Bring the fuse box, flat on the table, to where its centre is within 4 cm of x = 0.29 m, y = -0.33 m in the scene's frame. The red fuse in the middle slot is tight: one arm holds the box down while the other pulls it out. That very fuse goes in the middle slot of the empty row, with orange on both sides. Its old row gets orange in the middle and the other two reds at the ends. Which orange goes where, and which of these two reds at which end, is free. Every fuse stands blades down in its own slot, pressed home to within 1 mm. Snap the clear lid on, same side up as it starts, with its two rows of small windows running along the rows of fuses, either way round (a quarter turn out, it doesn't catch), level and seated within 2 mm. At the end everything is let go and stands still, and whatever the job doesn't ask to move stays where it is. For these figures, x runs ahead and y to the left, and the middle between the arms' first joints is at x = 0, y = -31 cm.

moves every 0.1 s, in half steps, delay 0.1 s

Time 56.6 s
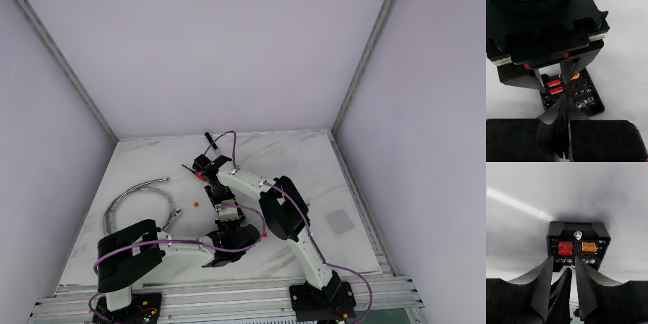C552 R479701347493599509588502548031 L484699341488529595599494514000

R500488493 L503492500
R502488494 L503492500
R501490496 L503492500
R502492497 L503494500
R501492498 L500494500
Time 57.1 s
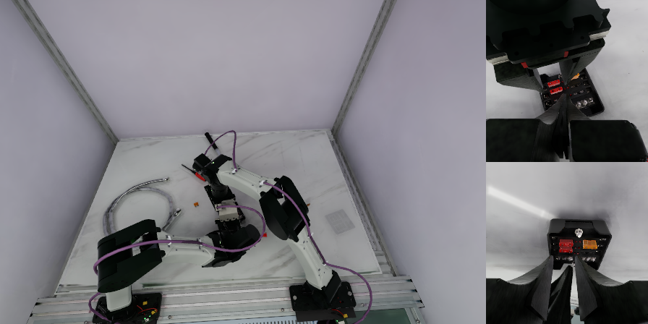C552 R479700346493599508588502547031 L485699341488529595599494514000

R501494498 L500494500
R501494498 L500494500
R502498497 L496498499499500502500
R503502492497502498500 L493504500499500504500
R504504491 L491508498
R507508490495502496500 L488514499498500506500
R507512490495502496500 L488518499497500508500
R507514490494502495500 L488522499497500508500
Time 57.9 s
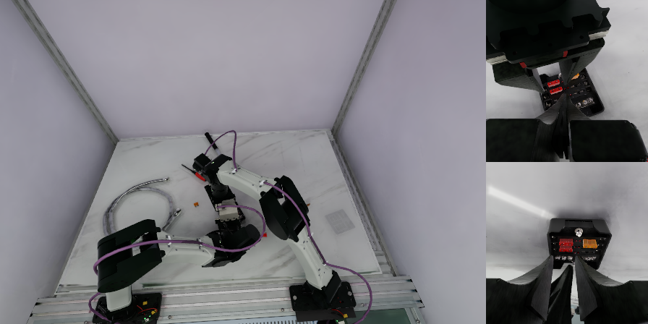C552 R479700346493599508588502547031 L485699341488530595599495514000

R509518489494500495500 L488526496496500509500
R509522489492500494500 L488530496497500510500
R509522489493500492500 L488536496496500512500
R509524489493500492500 L486540495496500512500
R509522489493500492500 L483554489491502516500
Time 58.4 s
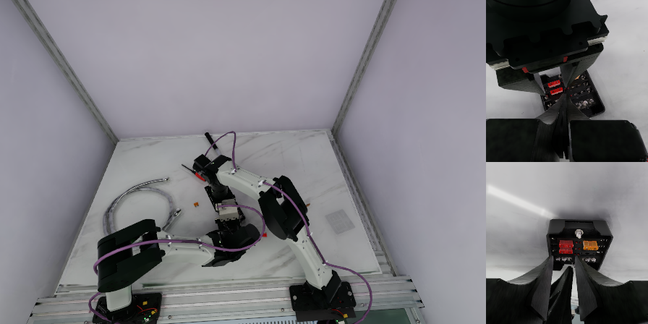C552 R480702346494600507588502547031 L484699341488530595599495514000

R507520490495500494500 L479566484485504519500
R507518490495500494500 L476576479480506523500
R507518490495500494500 L471582475478508526500
R507516490494500495500 L466584472477508527500
R507514490494500495500 L463580472478508526500
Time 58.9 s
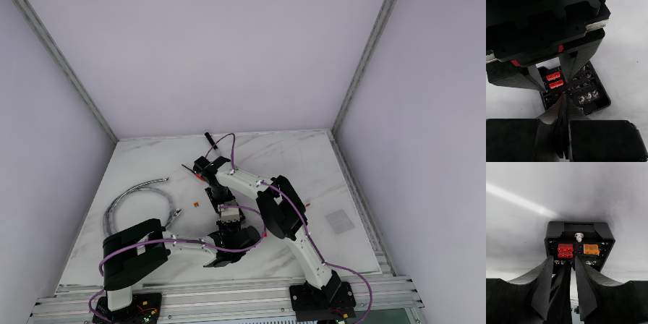C552 R480704345496600505588501547031 L484704340489534593599500511000

R507512490495500496500 L460582470477508527500
R506510492 L460582470477508527500
R506508492 L457586467475508529500
R506508492 L457592464472508529500
R506508492 L454596462471510531500
R506508492 L453600459470510532500
R506508492 L452604458467512533500
R506508492 L450606457467512533500
R506508492 L450606457467512533500
R506508492 L450606457467512533500
R505506494 L452606458467512533500
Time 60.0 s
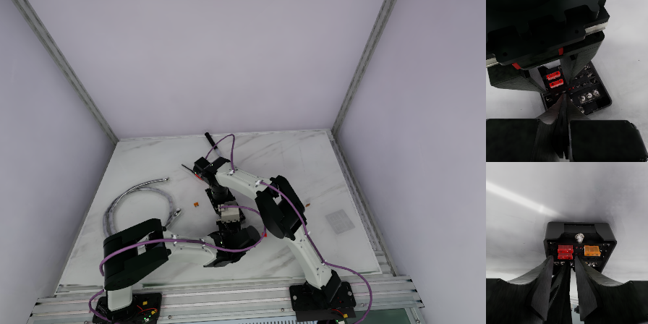C552 R480705345496600504588501547031 L484704340490534593599500511000

R504504495 L452606458467512533500
R504504495 L452606458467510533500
R504504495 L452606458467510533500
R504504495 L452606458467510533500
R504504495 L452606458467510533500
R504504495 L450606457467510533500
R505504496 L450606457467512533500
R504504495 L452604458467512533500
R502504497 L452606458467510533500
L452606458467510533500
L452606458467510533500
L452604458467510533500
L452606458467510533500
L452606458467510533500
L452604458467510533500
R501502498500500497469 L452604458467512533500
R501500498498500499469 L452604458467510533500
